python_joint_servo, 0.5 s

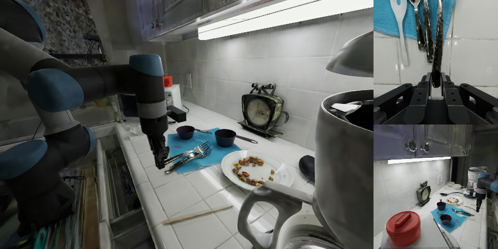R joints -230 -100 127 -116 -90 -48, 346 -199 65, -1 0 -100, -3 -100 0, 14. Camera 215 -601 356, 47 80 -39, 85 -52 -5
arm.servo_j([-4.006, -1.742, 2.209, -2.029, -1.572, -0.837])
arm.gripper.move(0.014)

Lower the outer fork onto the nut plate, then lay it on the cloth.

arm.servo_j([-4.008, -1.759, 2.188, -1.998, -1.572, -0.839])
arm.gripper.move(0.000)
